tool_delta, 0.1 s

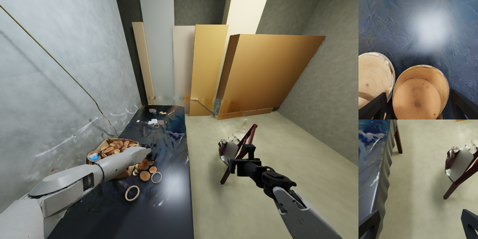R 303 480 297, 1 61 79, 100 0 -1, 89. L -252 813 536, 2 95 31, 97 6 -24, 71. Base. Camera 854, 0 58 81, 100 0 0

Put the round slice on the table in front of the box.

R500500500 L498514478497500501501 B500500500
